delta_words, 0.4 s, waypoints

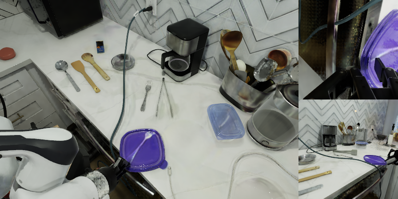R -89 634 208, 32 78 53, 42 -62 66, 27. Camera 654, 0 77 64, 100 0 0

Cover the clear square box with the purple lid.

R right 5 down 12 tipnear 1 ccw 1 close 1
